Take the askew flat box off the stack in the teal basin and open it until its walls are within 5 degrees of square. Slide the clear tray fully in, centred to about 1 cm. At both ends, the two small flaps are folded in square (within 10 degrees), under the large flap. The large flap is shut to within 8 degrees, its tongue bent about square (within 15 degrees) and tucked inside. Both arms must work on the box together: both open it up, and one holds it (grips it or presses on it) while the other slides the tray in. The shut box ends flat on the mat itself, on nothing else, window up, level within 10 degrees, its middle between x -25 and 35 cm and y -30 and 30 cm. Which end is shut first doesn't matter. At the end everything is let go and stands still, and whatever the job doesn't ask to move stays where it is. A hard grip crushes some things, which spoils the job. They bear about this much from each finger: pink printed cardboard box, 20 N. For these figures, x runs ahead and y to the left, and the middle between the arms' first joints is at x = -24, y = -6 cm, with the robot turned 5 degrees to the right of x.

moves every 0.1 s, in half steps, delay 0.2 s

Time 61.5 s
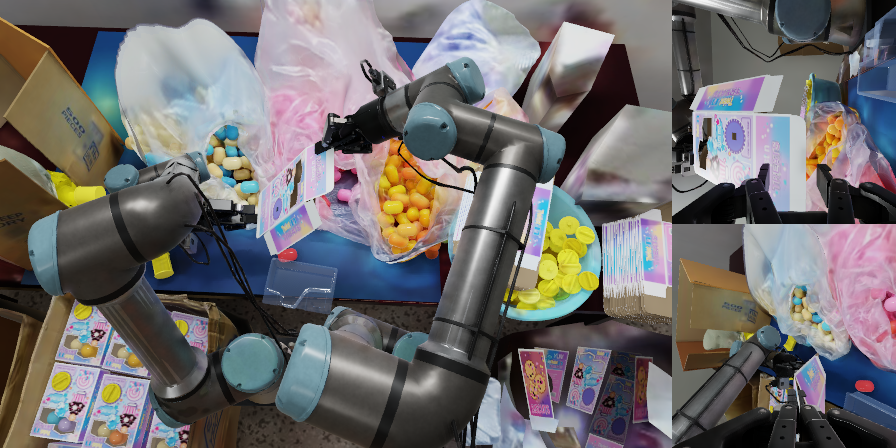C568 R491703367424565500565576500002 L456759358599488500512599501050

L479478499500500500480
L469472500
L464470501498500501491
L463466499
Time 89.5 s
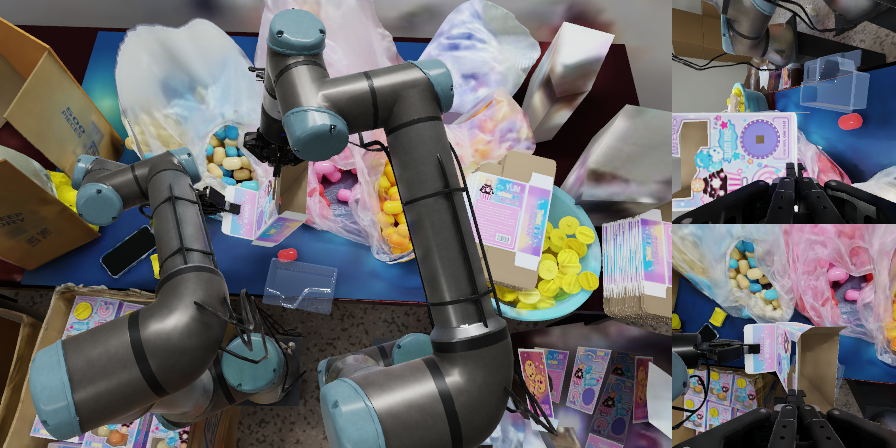C568 R472699352479597489598521497001 L444747355586551496449586505002

R495538478502502524499 L456502487503502526499
R496538480503502523499 L459502487503502523499
R496538480502502522499 L460502486503502523499
R495540478502502522499 L461504488503502523499
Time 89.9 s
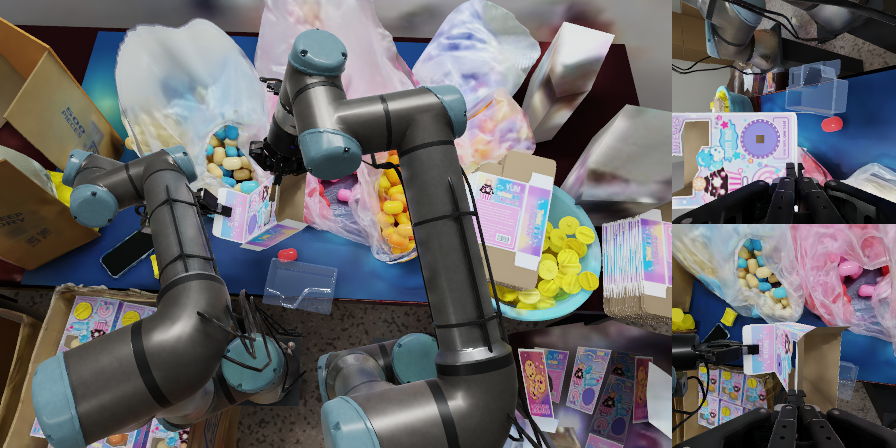C568 R472703349470595490595530496001 L439748353580560496441580506002

R493542479502502522499 L461506488502502524499
R493544479502504522499 L460506486502504524499
R493536482501502517499 L468504490501502520499
R493538482501502517499 L470506489502502519499
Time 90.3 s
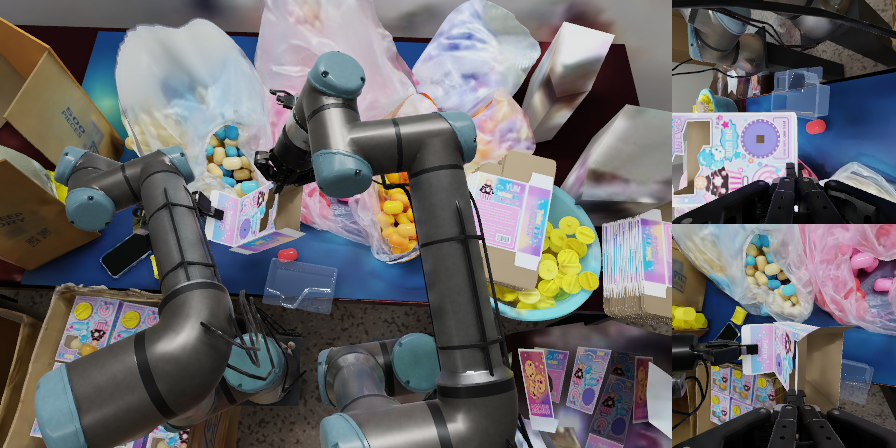C568 R471708347461592491592538495001 L434748351574567496433574508002

R492538484501502517499 L470506489501502517499
R490542482501502517499 L470508489502502519499
R490544482502502519499 L469508487502502519498
R490544482502502519499 L469508487502502519498
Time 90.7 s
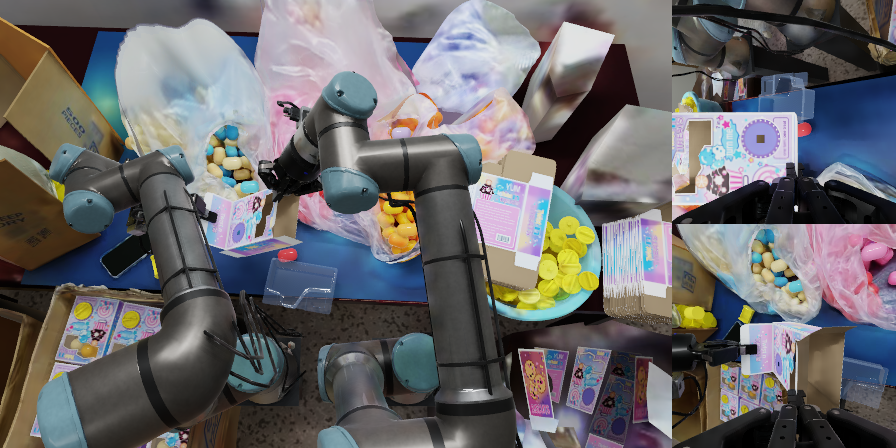C568 R470712345455589492589545494001 L431749350569573495428569509002

R490544482501502517499 L470510486501502520498
R489544480501502517499 L470510486501502520498
R489546480501502517499 L470512486500502518498
R488546482501504517499 L470512486501502517498
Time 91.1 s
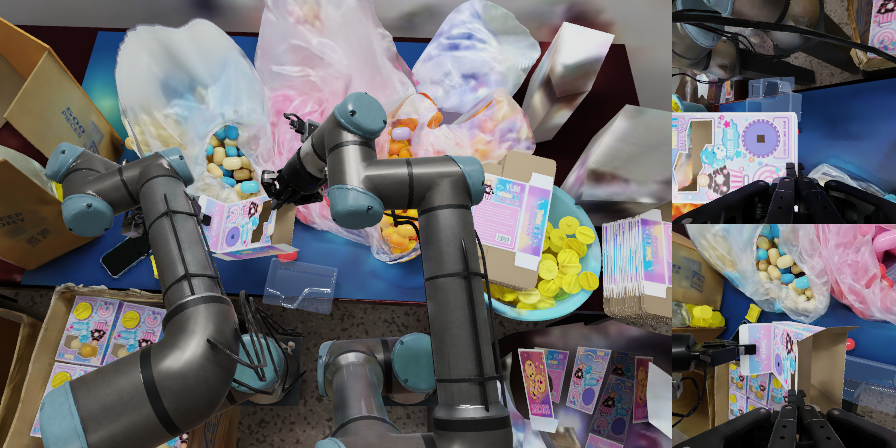C568 R469718342447585493585552494001 L427750348562579495422562510002

R488546482501504517499 L473512486501502517498
R489542483501502514499 L474512488503502516498
R489542483501502514499 L476512486501502514498
R487542485501502514499 L477512488500502516498
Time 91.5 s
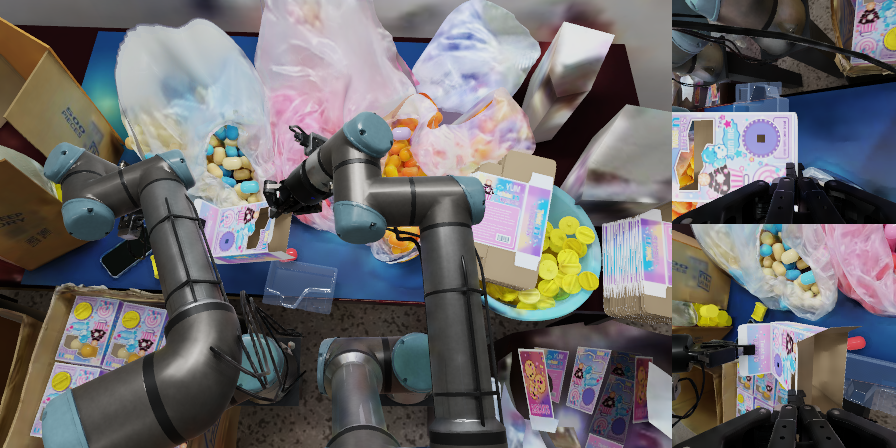C568 R468722340442581494582557493001 L424751347557582495419557511002

R487542485501502514499 L476512486500502516498
R486544483501502514499 L476512486501502517498
R486546483501502514499 L476514486501502517498
R486546483501502514499 L476514486501502517498
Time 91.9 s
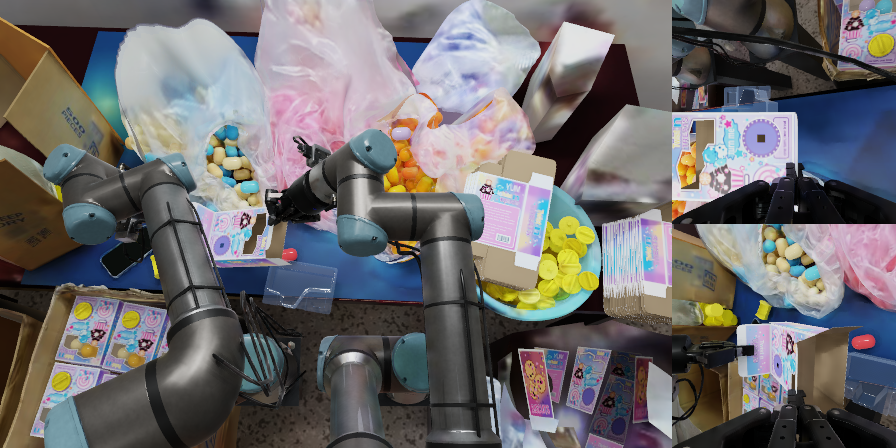C568 R466727338438578495578562493001 L421753345551586495415552512002

R489536486500502513499 L481510490500502513498
R487536487500502513499 L481512490500502513498
R487536487500502513499 L481512490502502512498
R486540486500502513499 L481512490500502513498
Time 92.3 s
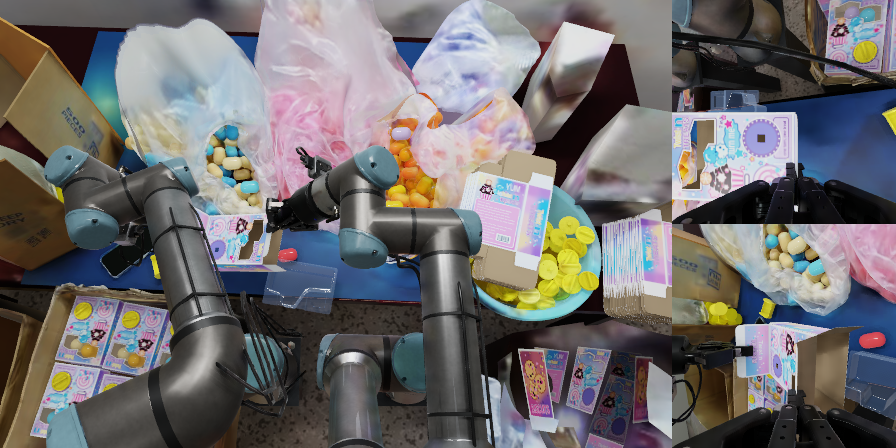C568 R465732336433574496574566492001 L418754344546589495412546513002

R484542484501502514499 L480514488501502514498
R484544484501502514499 L480514488501502514498
R483546483501502514499 L477514488501502514499
R484542484502502512499 L480514488501502514499
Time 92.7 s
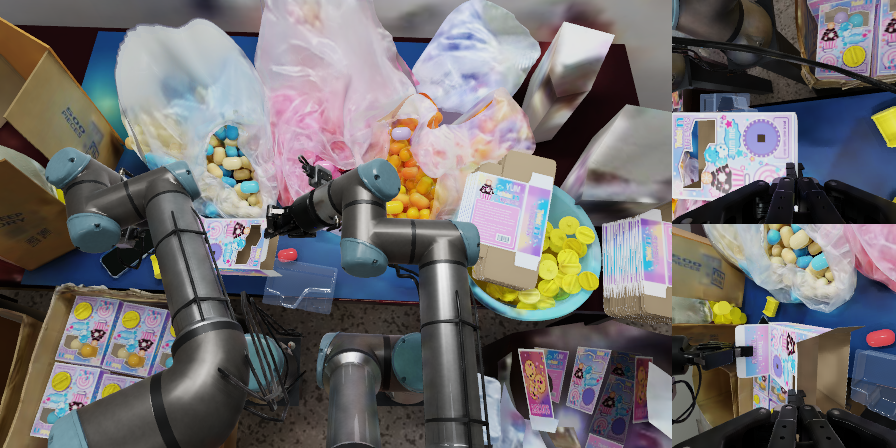C568 R463736335429571497571570492001 L416755342541591495410541514002

R483542486502502512499 L480514488501502514499
R483542486502502512499 L480514488500502513499
R483542486500502513499 L480514488500502513499
R482544484500502513499 L480514488500502513499
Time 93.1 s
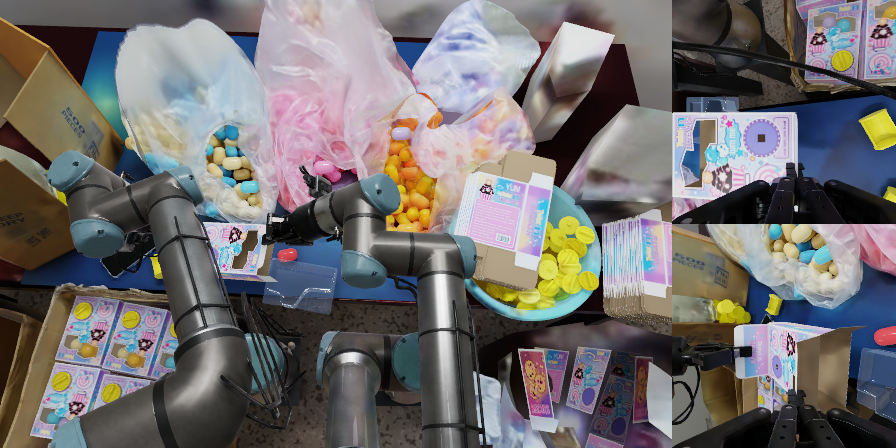C568 R461741333426567498567574492001 L413757341535593495408536515002

R482544484501502514499 L480514488501502514499
R482544484501500514499 L480516488501502514499
R482544484501500514499 L480516488501502514499
R484534487500500510499 L484512490502500512499
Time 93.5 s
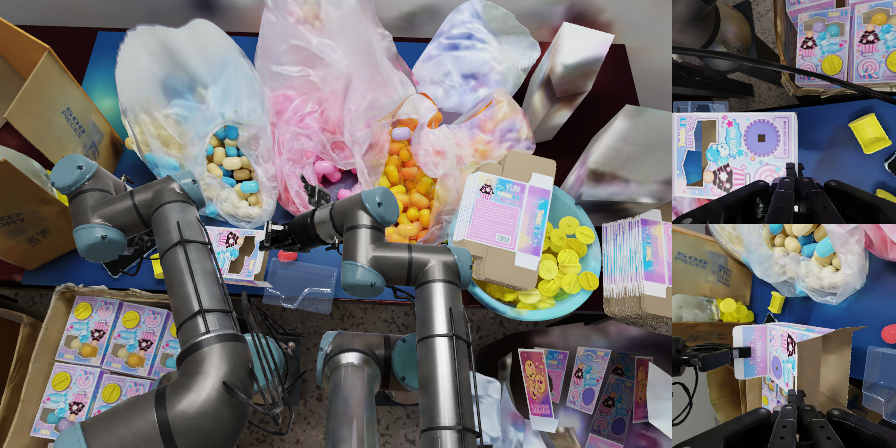C568 R459746331422563498563578492001 L411759339530595495406531515002

R484534487500502510499 L484512490500500510499
R483536488500502510499 L484512490500500510499
R481540487500502510499 L484514490500502513499
R480542485500502513499 L481514490500502513499
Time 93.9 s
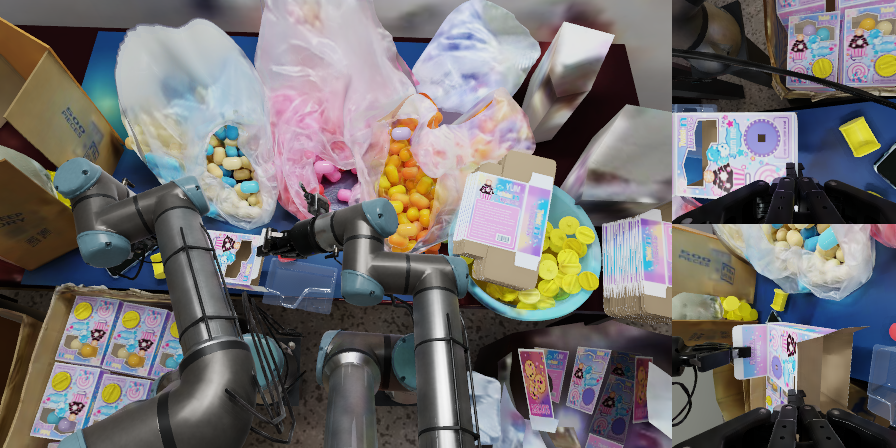C568 R457750330419559499559580492001 L408760338526597496405526516002

R479544484500502513499 L481516490500502513499
R479544484500502513499 L480516488500502513499
R476544483500502513499 L480516488501502514498
R480538485500500510499 L484514490500502513499
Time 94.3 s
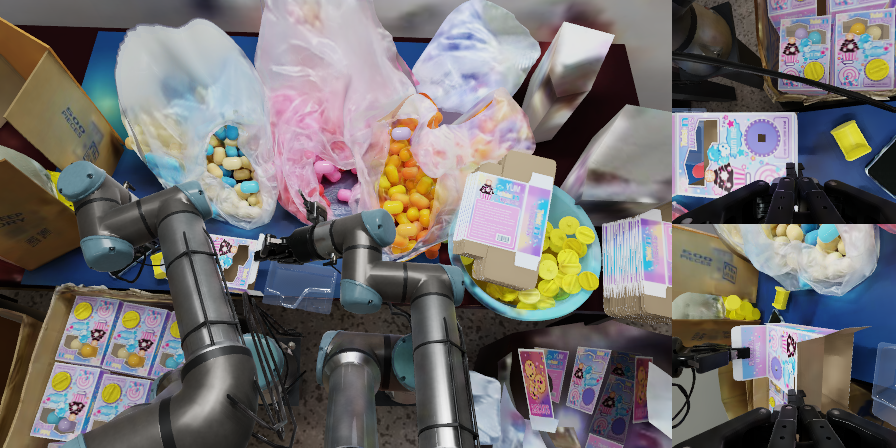C568 R455755328416555500555583492001 L406762337521598496404521517002

R485538489501500507499 L488520492500502510499
R491538492 L493526495
R495540494 L496532498
R497540497 L499534498
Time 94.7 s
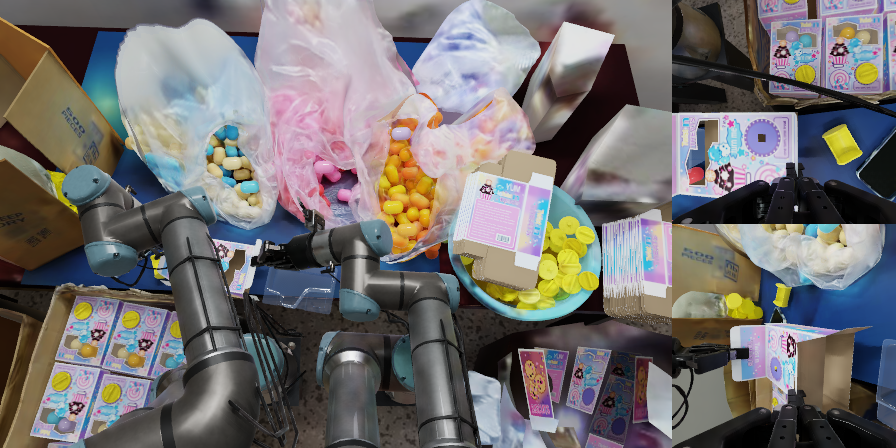C568 R453760327414552500552585492001 L404764336516599496403516517002

R497538497 L500536500
R499534498 L500534500
R499532498 L500532500
R500528497 L500528500
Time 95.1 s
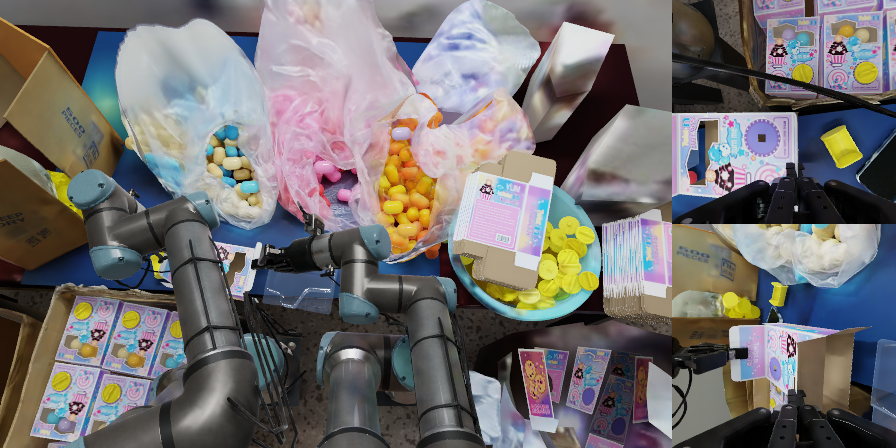C568 R452764327414551500551586492001 L404768336515599496403515518002

R500522497 L500522500
R500520497 L500520500
R500520497 L500520500
R499520498 L500518500
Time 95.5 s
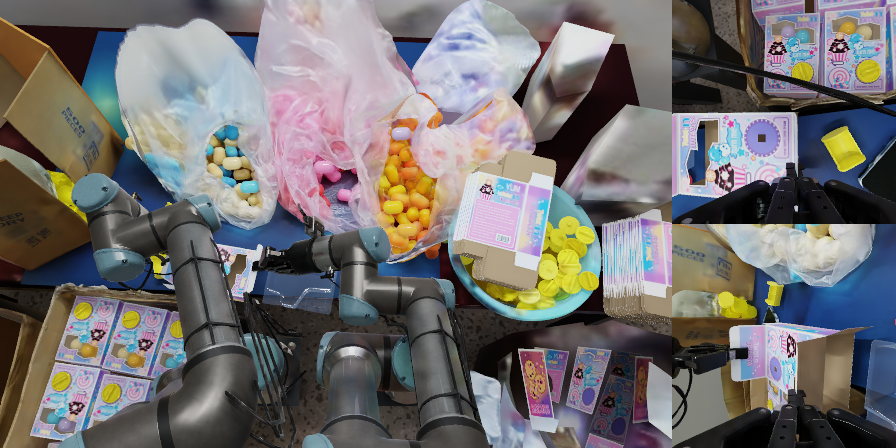C568 R452767327414551500551586492001 L404771336515599496403515518002

R499518498 L500518500
R499518498 L500516500
R499516498 L500516500
R500514497 L500514500
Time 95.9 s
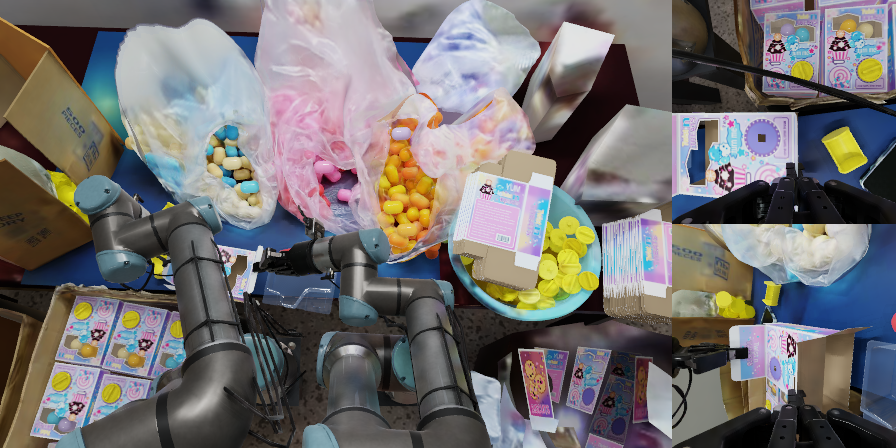C568 R452769327414551500551586492001 L404773336515599496403515518002

R500512497 L500514500
R500512497 L500512500
R500512497 L500512500
R500512497 L500510500
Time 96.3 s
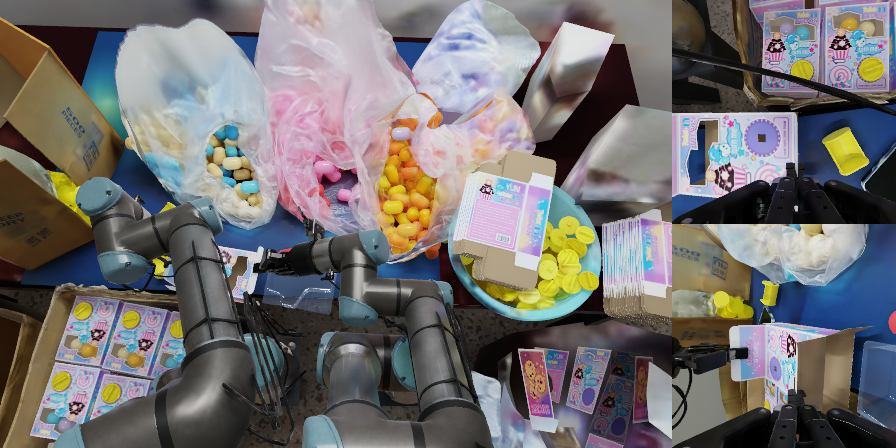C568 R452770327414551500551586492001 L404774336515599496403515518002

R499510498 L500510500
R499510498 L500510500
R499510498 L500510500
R499510498 L500510500
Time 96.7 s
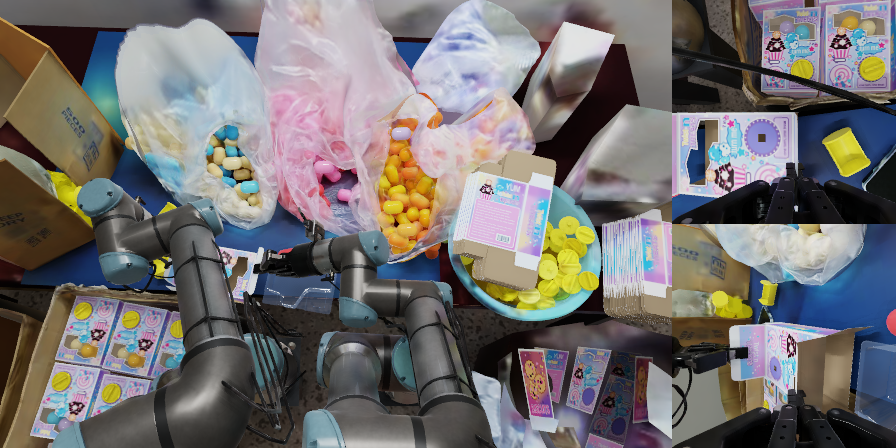C568 R452771327414551500551586492001 L404775336515599496403515518002

R500510497 L500510500
R500510497 L500510500
R500510497 L500510500
R500508497 L500508500
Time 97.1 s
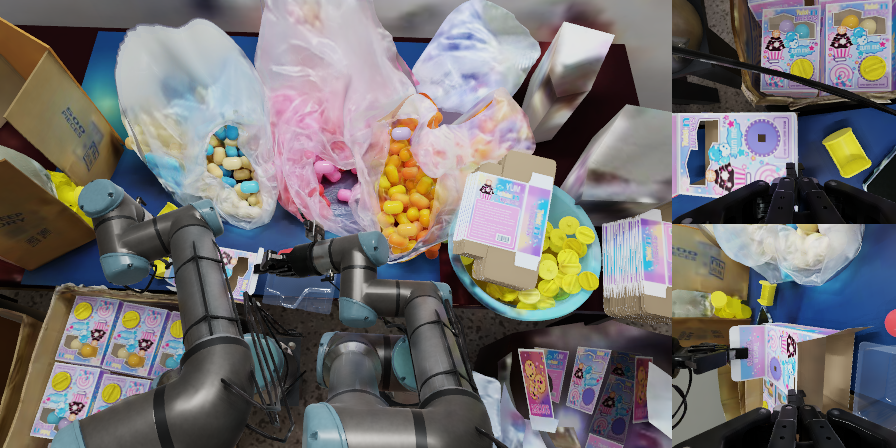C568 R452772327414551500551586492001 L404776336515599496403515518002

R500506497 L500506500
R499504498 L500504500
hold
hold
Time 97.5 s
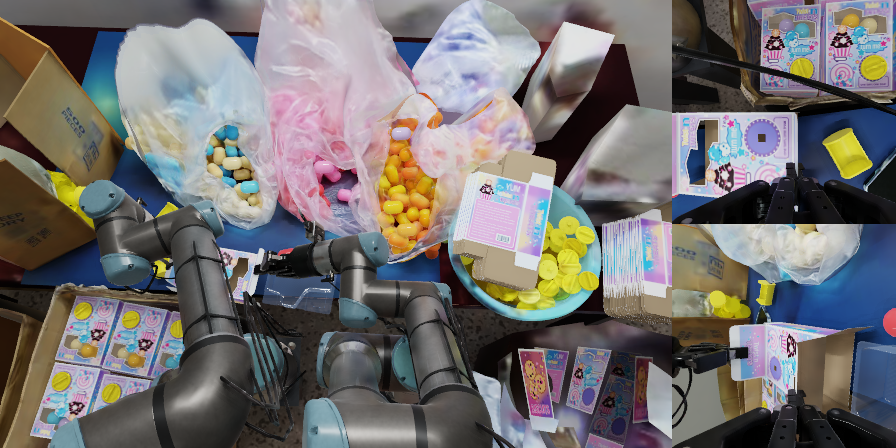C568 R452773327414551500551586492001 L404777336515599496403515518002

hold
hold
hold
hold
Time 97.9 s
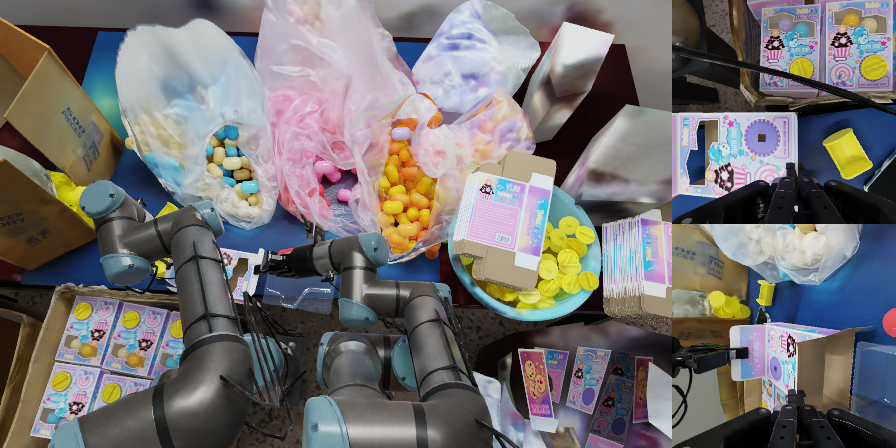C568 R452773327414551500551586492001 L404777336515599496403515518002

hold
R502504499500500500525 L500500500500500500514
R502506499500500500525 L500500500500500500507
R513502500500498500519 L500500500500500500507
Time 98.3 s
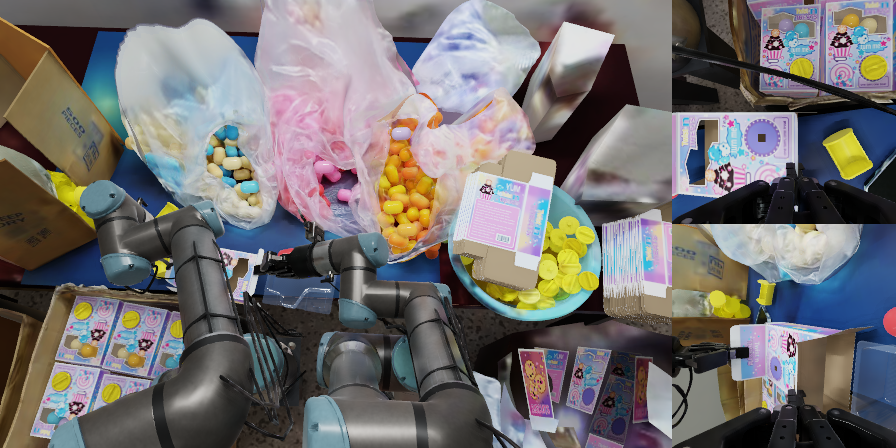C568 R452773327414551500551586492001 L404777336515599496403515518002

R523496499502498499519 L500500500500500500507
R534488500503496497509 L500502500
R539480504505496496495
R544478503505496496500
